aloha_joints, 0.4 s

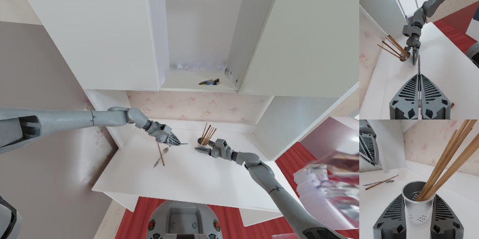R joints -60 -26 -3 -86 10 -1 45, 546 -132 56, 63 68 -37, 73 -68 0, 100. L joints -30 64 107 -106 -25 -3 -39, 475 37 156, 6 -67 -74, -90 28 -33, 5. Base. Camera 54 23 699, 78 1 -62, 0 -100 -1
[-0.517, 1.112, 1.861, -1.849, -0.445, -0.051, -0.685, 0.04, -1.040, -0.445, -0.047, -1.499, 0.169, -0.011, 0.777, 0.83, 0.000, 0.000, 0.000]

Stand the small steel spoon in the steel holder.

[-0.403, 1.157, 1.773, -1.958, -0.618, 0.034, -0.492, 0.00, -1.040, -0.445, -0.047, -1.499, 0.169, -0.011, 0.777, 0.80, 0.000, 0.000, 0.000]
